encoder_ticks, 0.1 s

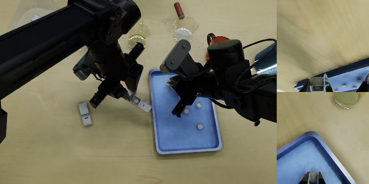R joints 23 95 41 4 -21 -25, 328 -97 15, 39 57 -72, 82 -57 0, 9. L joints -36 120 97 -66 24 -92, 279 3 48, -25 -33 -91, 82 -58 -1, 17. Camera 2 12 711, 40 -4 -92, 0 -100 4
2308,3130,2516,2095,1804,1759,9,1636,3415,3148,1298,2325,1007,17

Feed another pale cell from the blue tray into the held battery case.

2315,3108,2528,2054,1814,1767,3,1636,3415,3148,1298,2325,1007,3
